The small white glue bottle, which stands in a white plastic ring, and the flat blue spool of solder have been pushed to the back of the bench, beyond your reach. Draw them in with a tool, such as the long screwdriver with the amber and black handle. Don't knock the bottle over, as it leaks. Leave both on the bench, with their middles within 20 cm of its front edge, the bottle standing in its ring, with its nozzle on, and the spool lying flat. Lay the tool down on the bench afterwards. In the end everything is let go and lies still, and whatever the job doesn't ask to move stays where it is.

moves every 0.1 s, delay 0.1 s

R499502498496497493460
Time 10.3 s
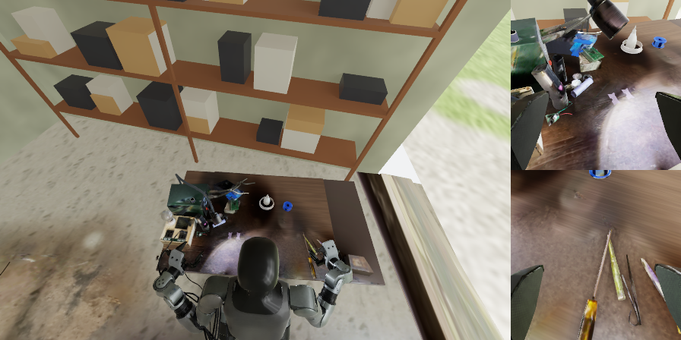C551 R580743332471559575594504533082e567730267 L442724326543525587590497456082e453733261

R498504497492494487460
R497505496490491482471
R496506495490490482490e521483494
R497507495490490482500e522480494
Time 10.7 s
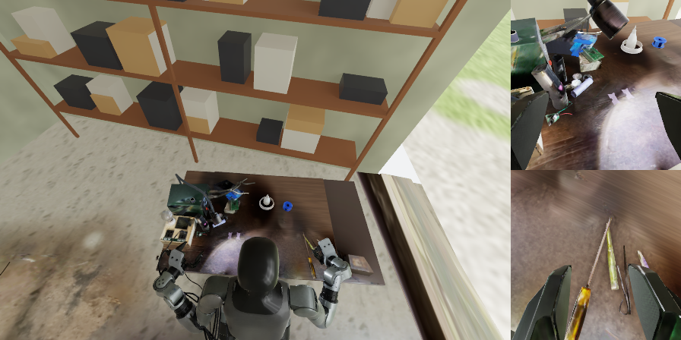C551 R580744331478573565590490542039e571727266 L442724326543525587590497456082e453733261

R495506495491490483500
R494506496492490484500
R497506495492490483500
R500506496492489481500
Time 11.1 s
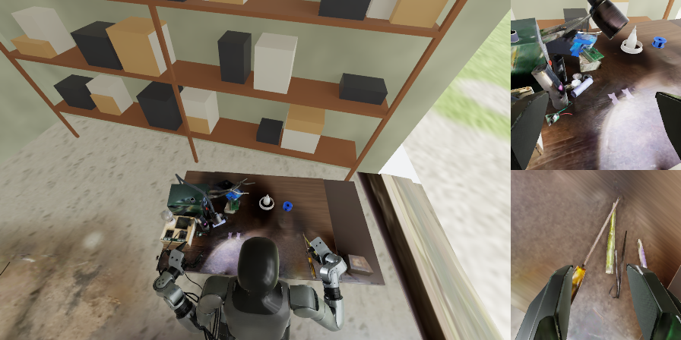C551 R578746330484582554582480554039e577721265 L442724326543525587590497456082e453733261

R500505495492489481500e516479507
R501504496493489481500e516478508
R500504496493488483500
R498505496493488484500
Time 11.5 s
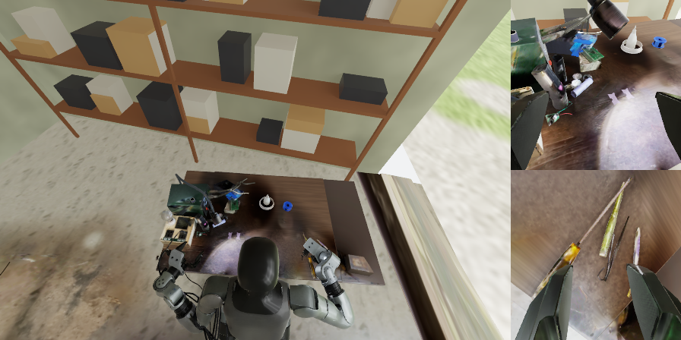C551 R577748328497590543566470569039e583714267 L442724326543525587590497456082e453733261

R501504497495487483500
R502503497495487483500
R502503498496486483500
R502502499496485483500
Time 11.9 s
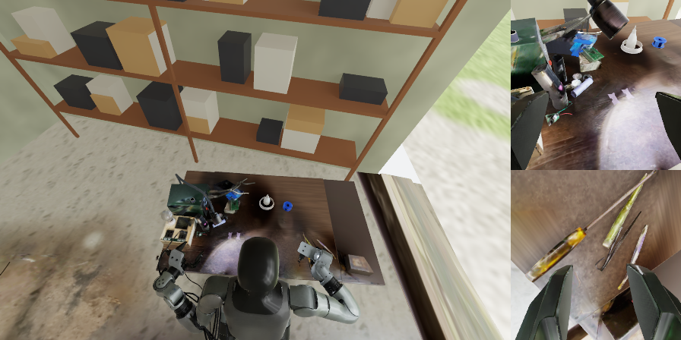C551 R576750326510594534543465583039e586708271 L442724326543525587590497456082e453733261

R502503498496485483500
R502503498497484483500
R502503497496483484500
R502503497497483485500
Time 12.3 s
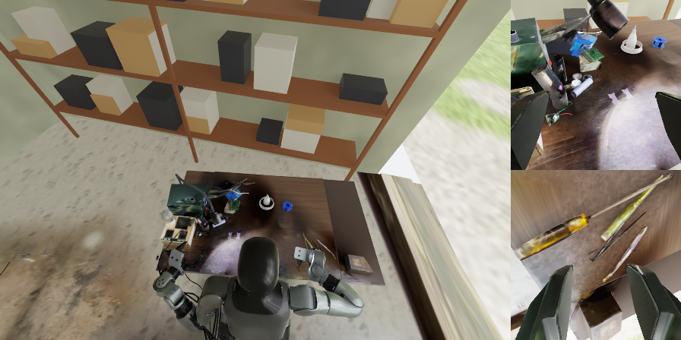C551 R576752324521593531519465592039e588704274 L442724326543525587590497456082e453733261

R502502498497482485500
R502502498497481486500
R502501499498481486500
R501502499498480487500
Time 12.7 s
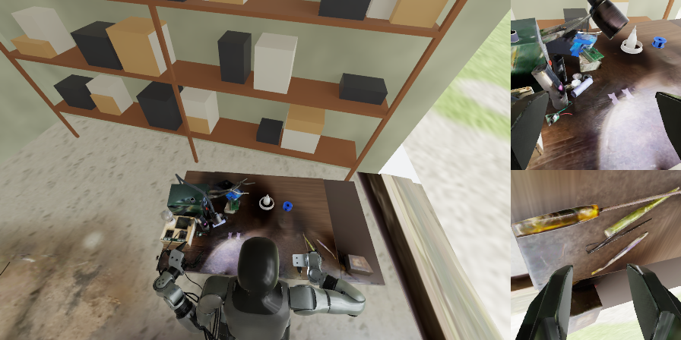C551 R577754322528591530496469595039e588701275 L442724326543525587590497456082e453733261

R501501500499479488500
R502501500499479488500
R501502500498479489500
R501503500498478490500
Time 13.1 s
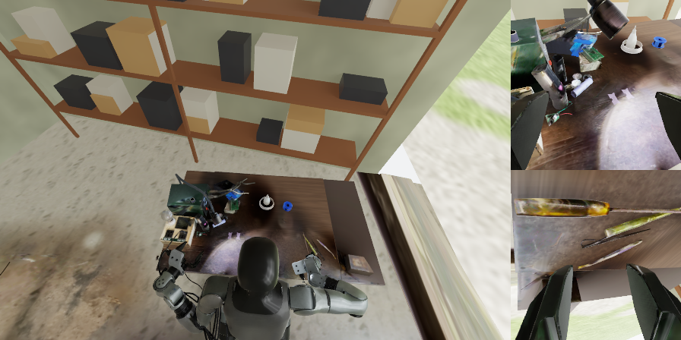C551 R577755321532588534469476592039e589698275 L442724326543525587590497456082e453733261

R503503499498478490500
R503503498498478491500
R502503498498478492500
R502503498498478493500
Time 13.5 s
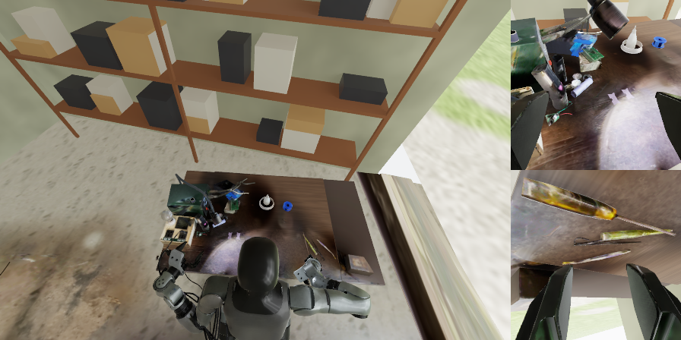C551 R577756319531586540440485579039e589692274 L442724326543525587590497456082e453733261

R502504498498477493500
R502504498498477494500
R502504497497477494500
R503504497497477495500
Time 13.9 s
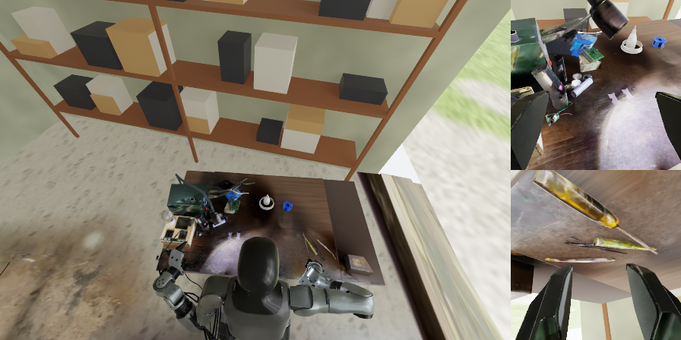C551 R577758318526586545422491562039e589687274 L442724326543525587590497456082e453733261

R503504497497477496500
R504505496497477496500
R504505496496477496500
R505505495496477497500
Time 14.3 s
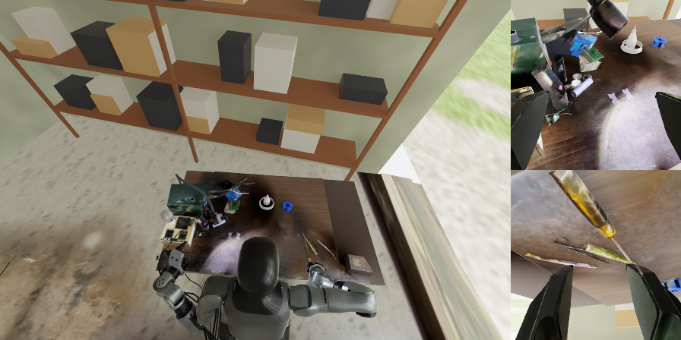C551 R577759316515587548406496535039e589682274 L442724326543525587590497456082e453733261

R506504495496477497500
R507505494496477497500
R507505495496477498500
R507505494495477498500
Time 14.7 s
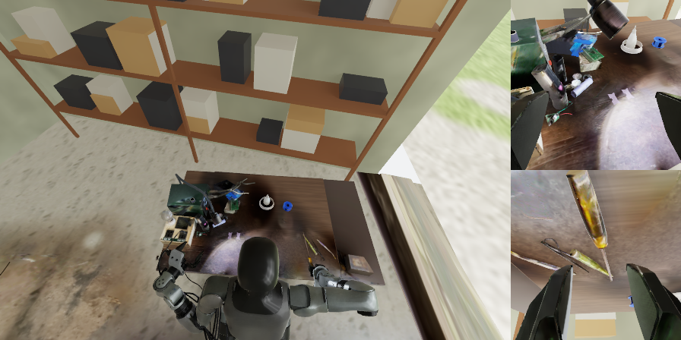C551 R578760315504588546401498511039e588679275 L442724326543525587590497456082e453733261

R508505494495477498500
R508502497497485498500
R507500501500493498500
R506499502501498498500
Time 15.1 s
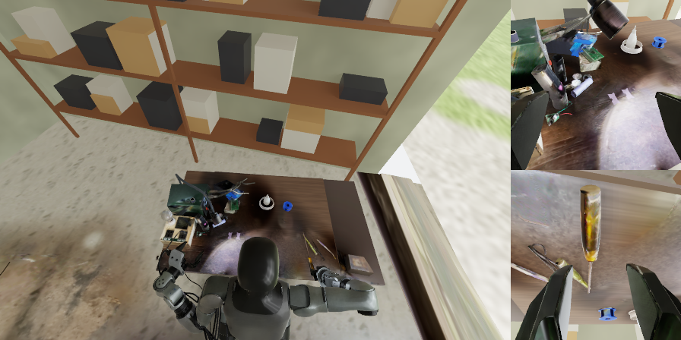C551 R578762312493591541401498489039e588678275 L442724326543525587590497456082e453733261

R505499503
R505499502
R505499502
R504499502
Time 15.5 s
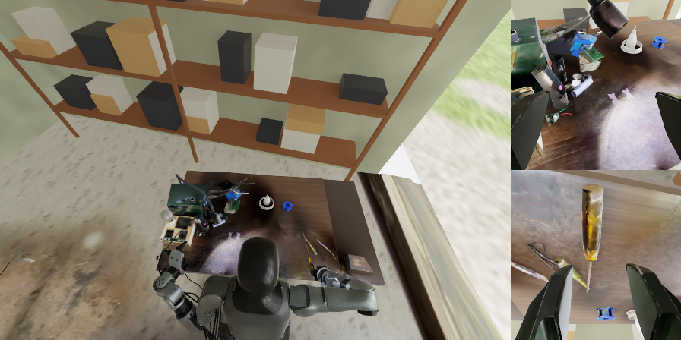C551 R579762313493591542401498487039e588678275 L442724326543525587590497456082e453733261

R503499501
R502499501
hold
hold
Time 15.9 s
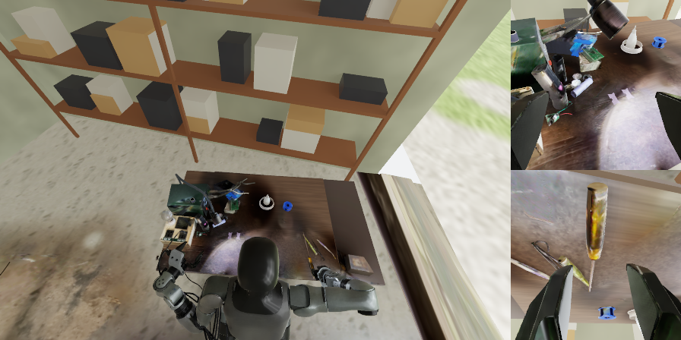C551 R580762313494591542401499487039e588679275 L442724326544525587590497456082e453733261

hold
R500512500
R501522500
R502520500
R504516501
R502514501
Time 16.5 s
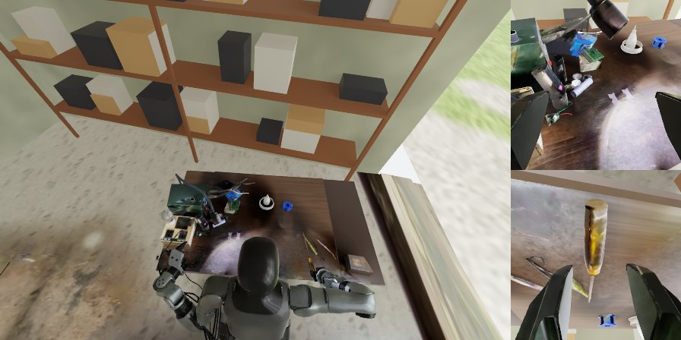C551 R579768313493591542401498488039e589685274 L442724326544525587590497456082e453733261

R501515501
R502513500
R502511499
R501509500
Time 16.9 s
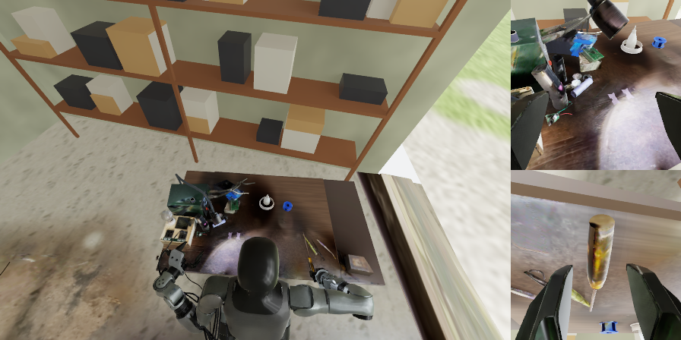C551 R580773313494590542401499488039e589690273 L442724326544525587590497456082e453733261

R500508500
R499508500
R499508499
R499506500
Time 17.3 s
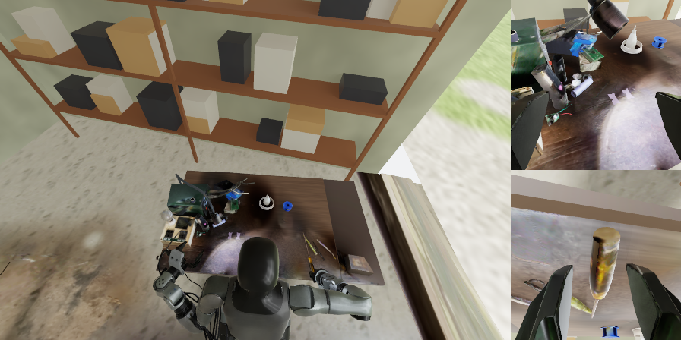C551 R580775313494590542401499488039e589693273 L442724326544525587590497456082e453733261

R499504500499500500461
R499502500499500500461
R498501500500500500477
R498501499500500500484
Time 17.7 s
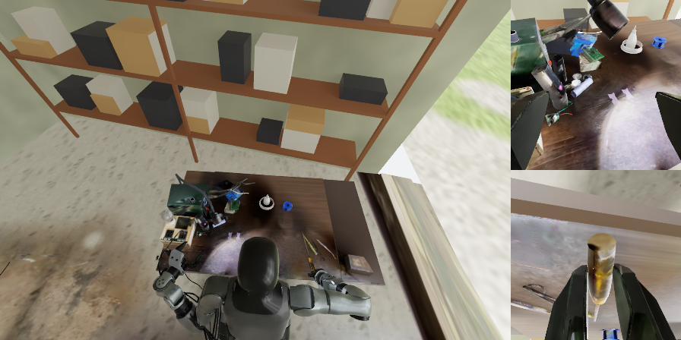C551 R581777313494591542401500488016e589694273 L442724326544525587590497456082e453733261

R498501499500500500484
R498501499500500500484
R498501499
R498501499
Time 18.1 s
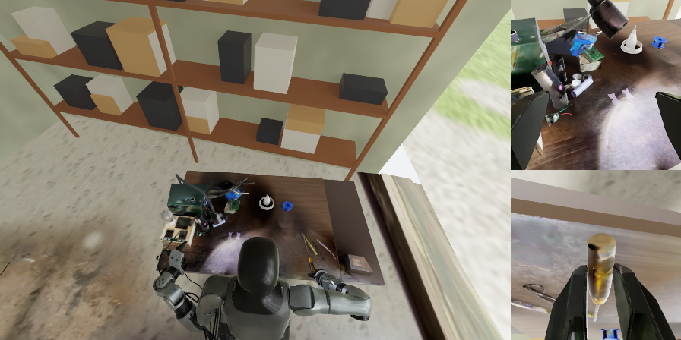C551 R581777313495590542401500488016e589694273 L442724326544525587590497456082e453733261

hold
hold
R493484499498503505490
R488467499496506509490
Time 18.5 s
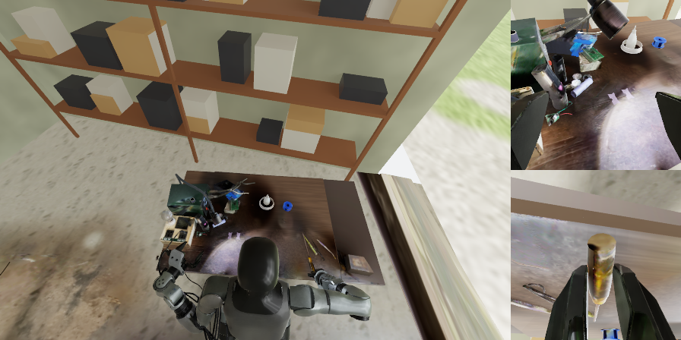C551 R580776313495591542401500488016e589693273 L442724326544525587590497456082e453733261

R475461504495511515490
R465466511495514518490
R459475512494515520490
R461479515493515519490
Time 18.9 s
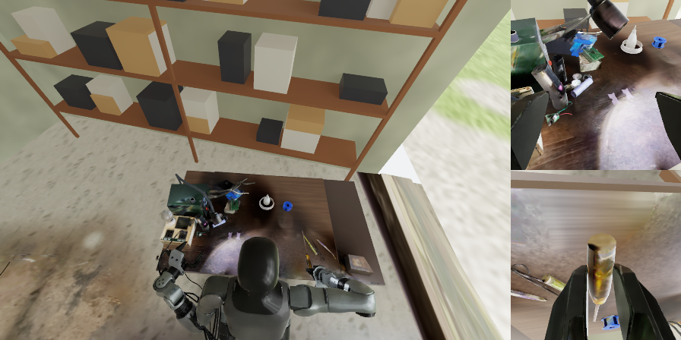C551 R572765314485592537401484499016e589683275 L442724326544525587590497456082e453733261

R463481516493515518490
R465481516493515518490
R466481516493515518490
R468480518493515518490
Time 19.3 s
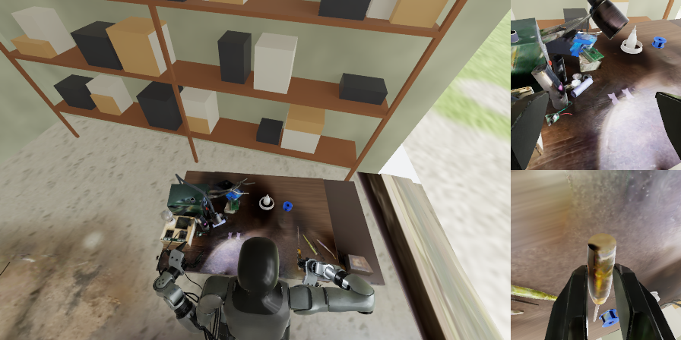C551 R558758320469589533410461521016e589685277 L442724326544525587590497456082e453733261

R469478520493515519490
R472477521493516519490
R474476522493516519490
R476475524493516518490
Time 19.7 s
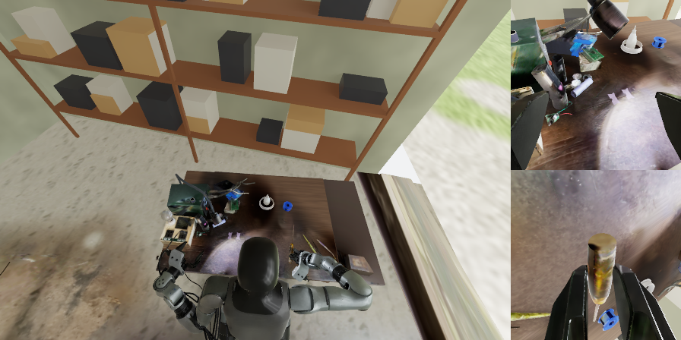C551 R549753325457584532424447537016e589688279 L442724326544525587590497456082e453733261

R478474525494515518490
R479473526494515519490
R481472527494516519490
R483471528494516519490
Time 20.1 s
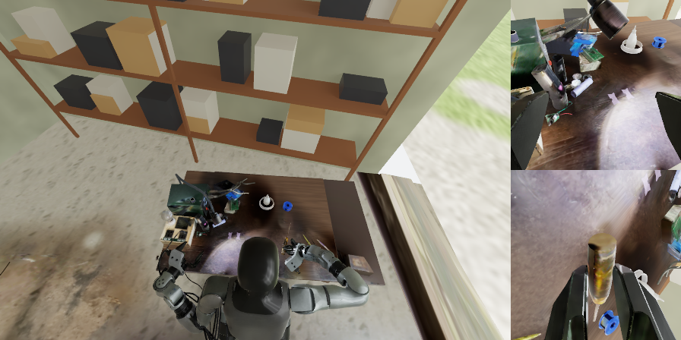C551 R540745334444575534447436556016e589693282 L442724326544525587590497456082e453733261

R486471529494516518490
R487471530495516519490
R489471530495516519490
R490471530495516519490
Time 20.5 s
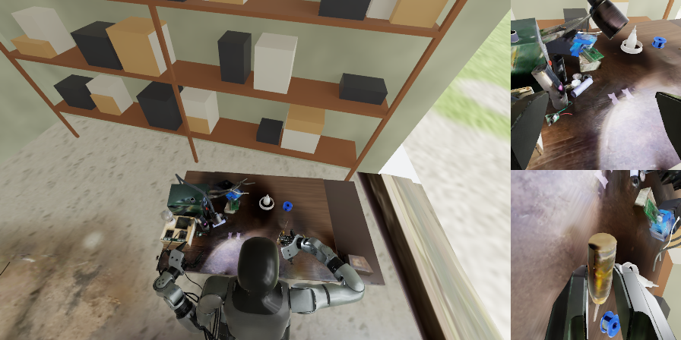C551 R536739341436567538470433567016e588696285 L442724326544525587590497456082e453733261

R493470532495515519490
R494470532495515519490
R497471532495516519490
R498471531495516519490
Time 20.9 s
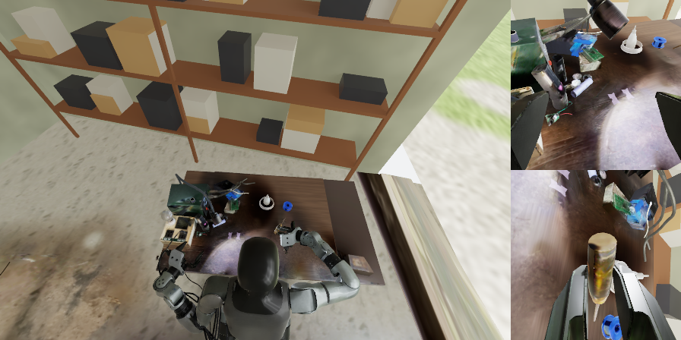C551 R533732351429554545500436577016e586701289 L442724326544525587590497456082e453733261

R500471531495516519490
R501471532495515519490
R502472532496515519490
R504472531496516520490
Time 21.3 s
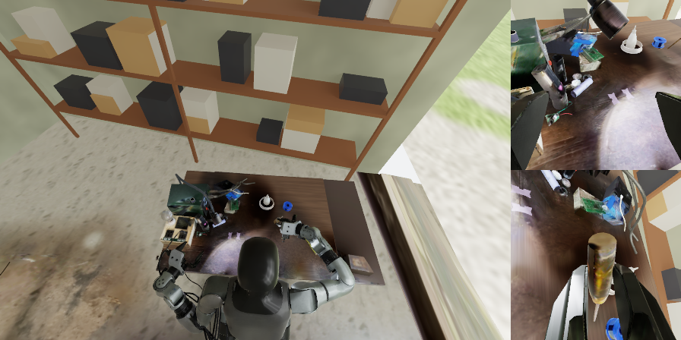C551 R533727360428544554526446580016e584704292 L442724326544525587590497456082e453733261

R505473531496516520490
R506473531496516520490
R507474531496515520490
R508475530496515519490
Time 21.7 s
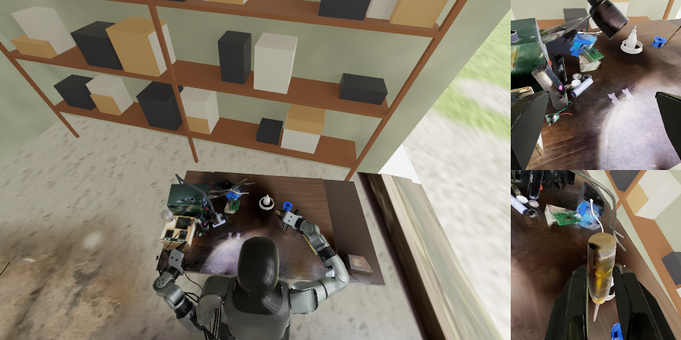C551 R534723369430533564551461577016e581708296 L442724326544525587590497456082e453733261

R508477530496515519490
R508479529496515520490
R507484528496515519490
R506486526497514517490
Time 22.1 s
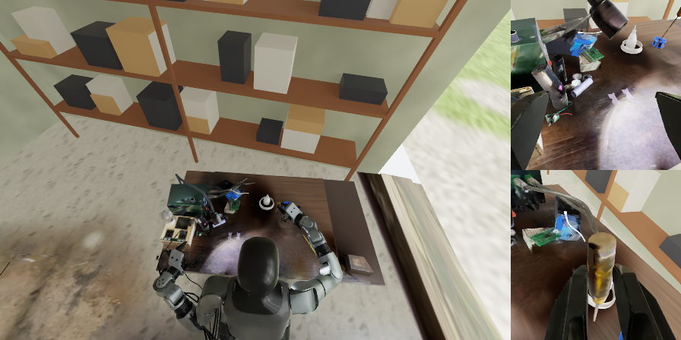C551 R536722377435526572568478570016e578710299 L442724326544525587590497456082e453733261

R505486521499511514490
R504487517500508511490
R503487514501506509490
R502487512502505508490
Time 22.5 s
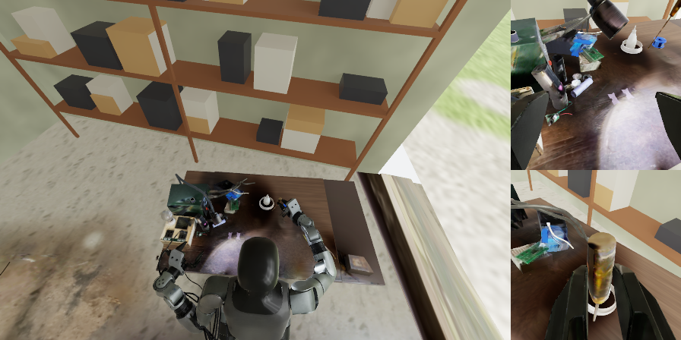C551 R537724383441521578579492561016e574713301 L442724326544525587590497456082e453733261

R502487511502505507490
R501486511503504507490
R500486511503504507490
R500485511503504507490
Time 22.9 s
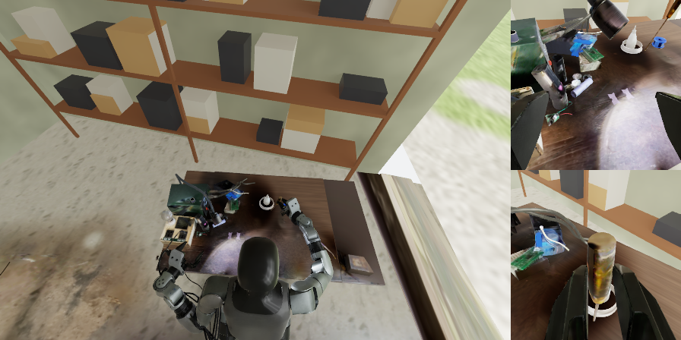C551 R537726385445520581582498557016e572715302 L442724326544525587590497456082e453733261

R501483509503503506490
R500482507504501504490
R500481505504500503490
R499481504505500503490
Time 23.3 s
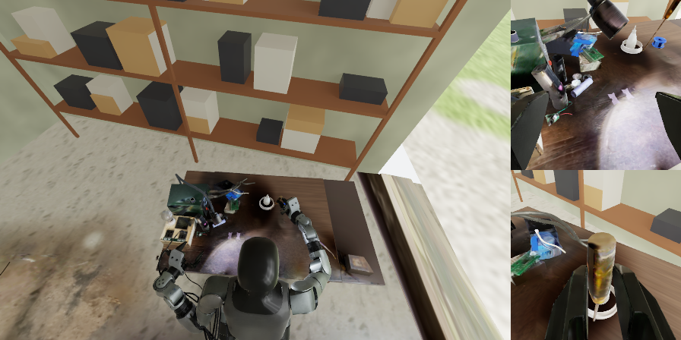C551 R538727387447520582584501554016e571715303 L442724326544525587590497456082e453733261

R499482504504500503490
R499482504504500503490
R499486502503500502490
R499491501
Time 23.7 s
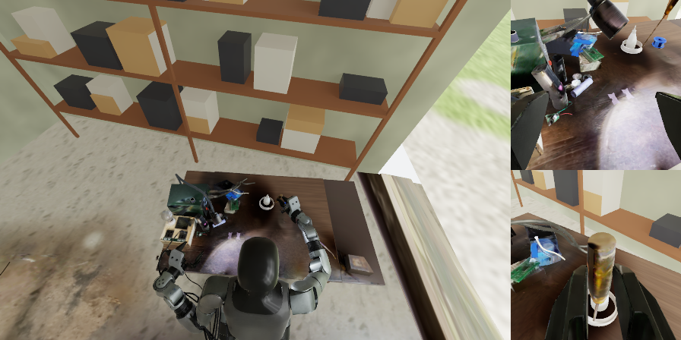C551 R538723387446516583584501554016e571715304 L442724326544525587590497456082e453733261

R499495501
hold
hold
hold
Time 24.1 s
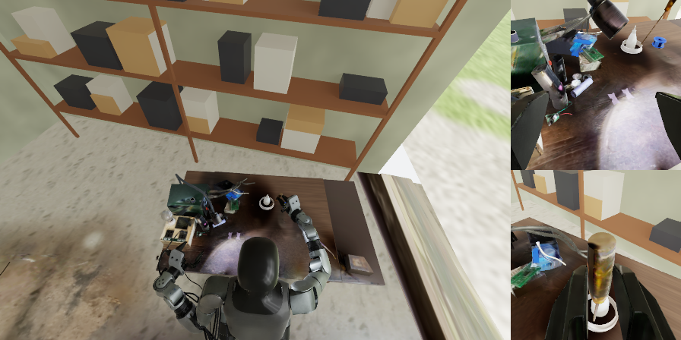C551 R537722388446515583584501554016e570715304 L443724326544525587590497456082e453733261

hold
R495504504
R490506508
R491511507
R494516505
R497517502
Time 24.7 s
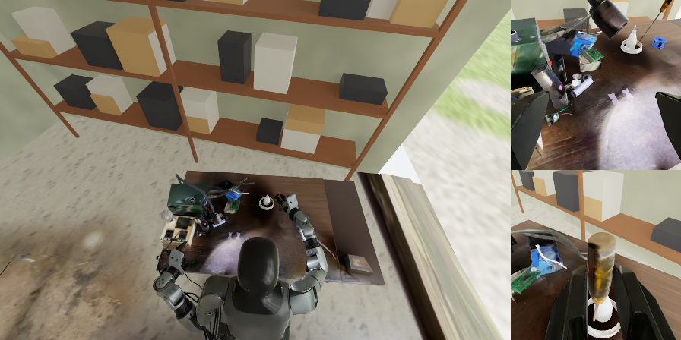C551 R535724390447514584585502553016e568716306 L442724326544525587590497456082e453733261

R497516501
R498510492501496498490
R498507482500493498490
R498504469500490498490
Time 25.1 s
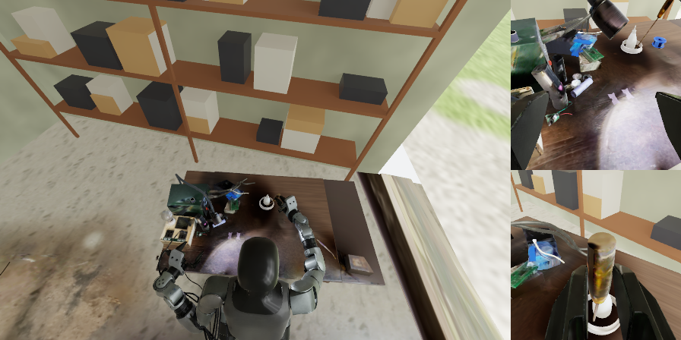C551 R535728390446515583584502554016e567717305 L442724326544525587590497456082e453733261

R496501462499488498490
R496499457499487499490
R495497456499486500490
R495497471500490501490
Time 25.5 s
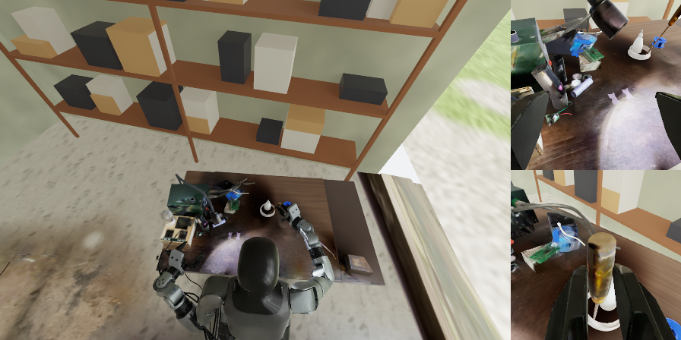C551 R536729377436517575576500565016e574718297 L442724326544525587590497456082e453733261

R496498471500490500490
R499499465499489500490
R499500472499491500490
R497498471500491501490
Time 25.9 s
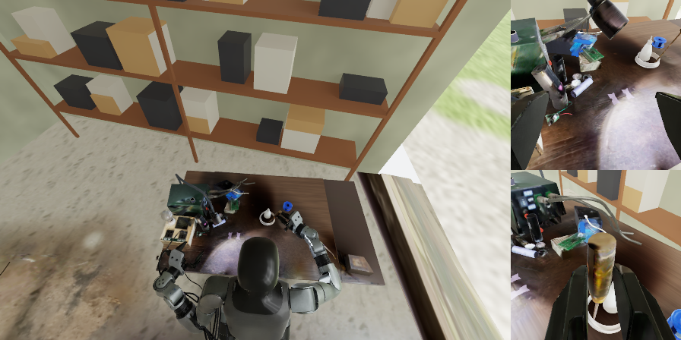C551 R535728366428519567568500573016e579717290 L443724326544525587590497456082e453733261

R498499466500490500490
R499500471499492500490
R498497471500491500490
R499498466499489500490
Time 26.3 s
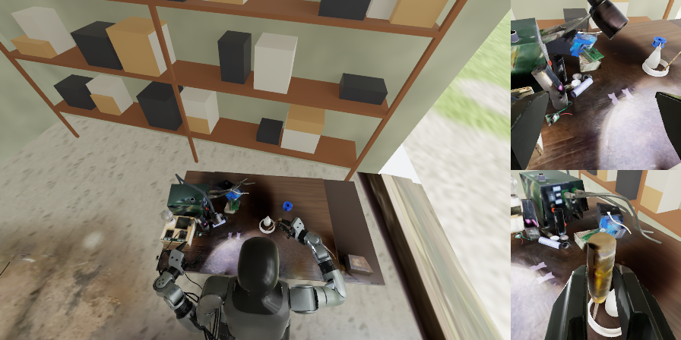C551 R534728355421519558559499580016e582715283 L443724326544525587590497456082e453733261

R499501472499492500490
R498499471499491501490
R499499465499490500490
R500501472499492500490
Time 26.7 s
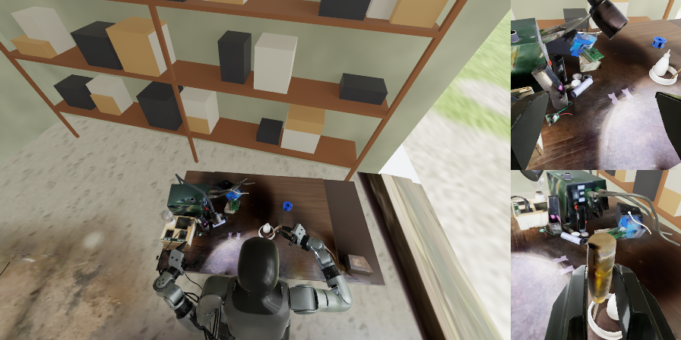C551 R534728346416520550551500586016e584713278 L443724326544525587590497456082e453733261

R498499471500492500490
R499499466499490500490
R499501465498490500490
R499499473499492500490
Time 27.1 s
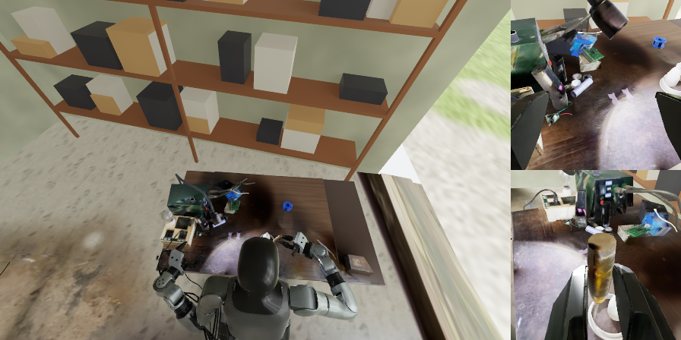C551 R533728334410522539540500592016e586709272 L443724326544525587590497456082e453733261

R499487488500496501490
R500476497
R513471505498503501490
R527473509498507501490
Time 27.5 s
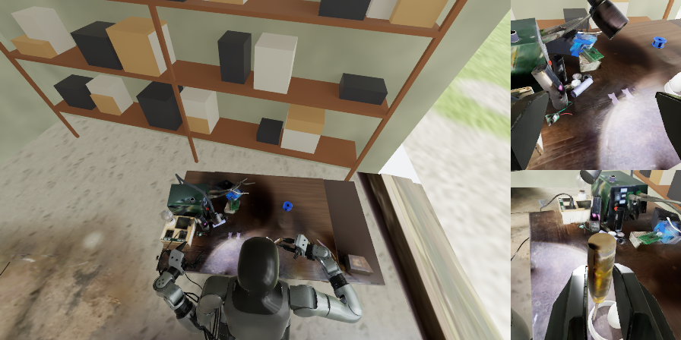C551 R534720332409522536536499593016e587705270 L443724326544525587590497456082e453733261

R536482514499511502490
R540491517499513502490
R542496518499514502490
R530499512499510501490e499505496
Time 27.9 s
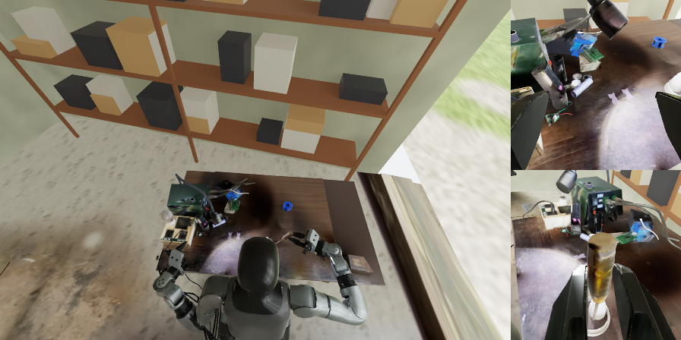C551 R546715337414521547548499588016e588702269 L443724326544525587590497456082e453733261

R521502519500510501490e498508504
R518505529499512501490
R520509537498516500490
R515512524496512500490
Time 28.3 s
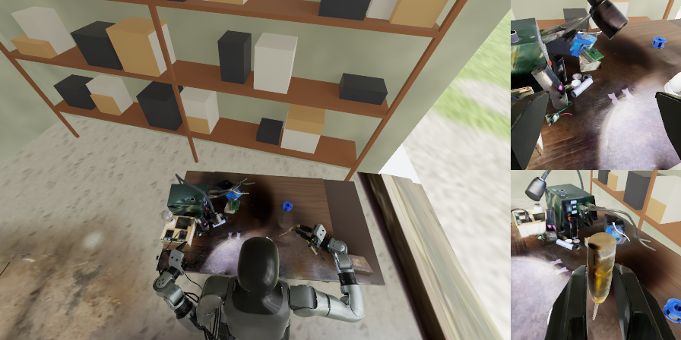C551 R552712345419516556557497582016e588704271 L443724326544525587590497456082e453733261

R513513524496511499490
R513511530497513500490
R515511539498515500490
R512513525497511500490
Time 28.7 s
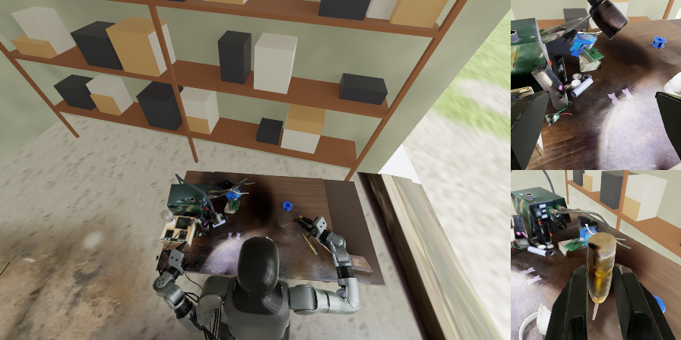C551 R556713357429514569569499572016e587707278 L443724326544525587590497456082e453733261

R513514526497512499490
R513512531497513499490
R514510539498515500490
R512512526497511499490
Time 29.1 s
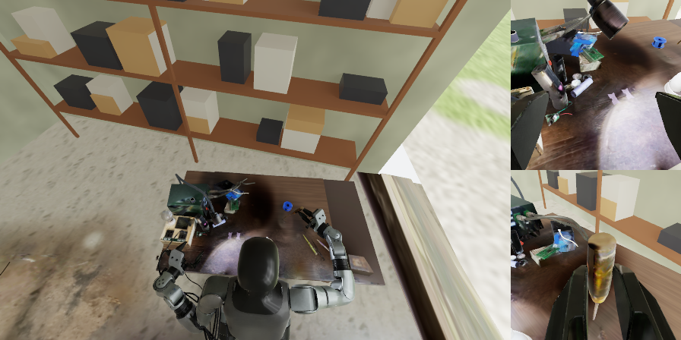C551 R558713367437513577577499563016e585709285 L443724326544525587590497456082e453733261

R512515525497511499490
R511513528498512499490
R510511531498512499490
R510512525498510498490
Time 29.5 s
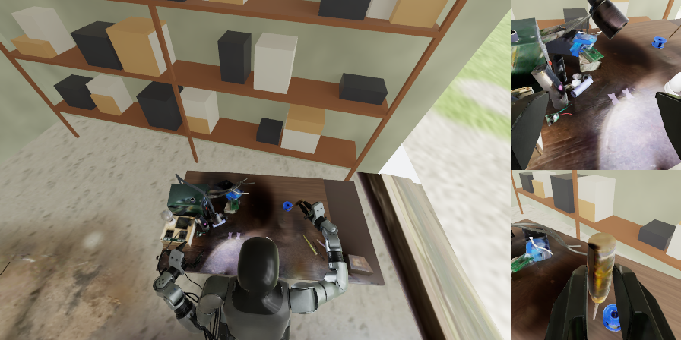C551 R561715377448512584585501553016e582710292 L443724326544525587590497456082e453733261

R508513520498508498490
R505514515498506498490
R503512512499504498490
R503510510499503498490
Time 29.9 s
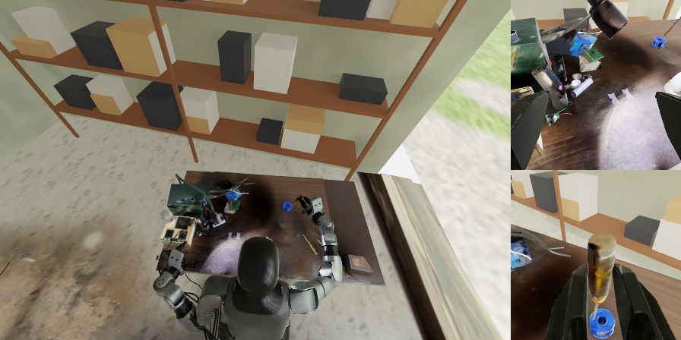C551 R563718385456514589590502544016e578711298 L443724326544525587590497456082e453733261

R503508508499502498490
R502508507499502498490
R501508506e493505506
R500507506500502498490
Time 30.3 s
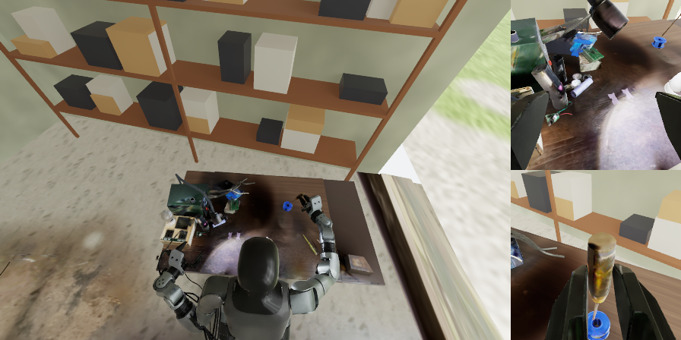C551 R563720388458514590591502542016e576712301 L443724326544525587590497456082e453733261

R502504506
R503503503
R501503501
hold
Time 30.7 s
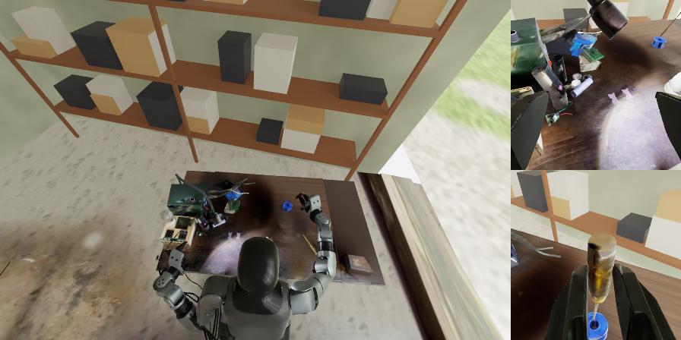C551 R564720390460514590591502540016e574712302 L443724326544525587590497456082e453733261

hold
hold
hold
hold
